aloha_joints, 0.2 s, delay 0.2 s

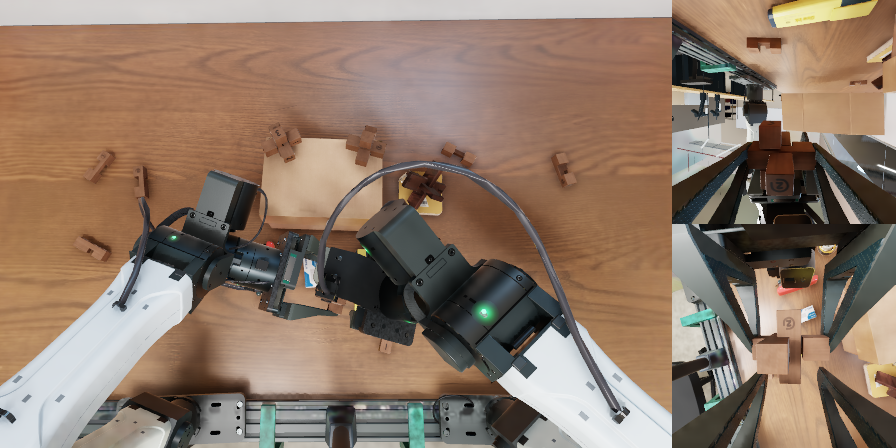R joints 43 76 59 -54 -15 -30, 183 -27 166, 7 41 -91, 96 -26 -4, 51. L joints -23 86 46 -32 69 -110, 191 10 167, -23 -90 -36, 97 -24 -1, 61. Camera 145 4 705, 25 1 -97, 0 -100 -1
[-0.408, 1.508, 0.795, -0.553, 1.205, -1.916, 0.67, 0.746, 1.334, 1.032, -0.936, -0.267, -0.527, 0.57]

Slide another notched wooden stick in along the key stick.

[-0.408, 1.508, 0.795, -0.553, 1.210, -1.916, 0.22, 0.737, 1.318, 1.048, -0.958, -0.277, -0.540, 0.58]
